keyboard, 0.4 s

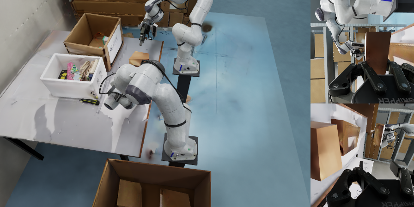R -123 1037 1318, -27 24 -93, 7 -96 -27, 69. L -150 1047 970, 44 8 90, -4 100 -7, 43. Camera 1256, 0 83 56, 100 0 0

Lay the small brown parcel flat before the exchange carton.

R> a9 f8 s44 k7 q2 l3 L> d4 w89 i2 q1 l1 x39
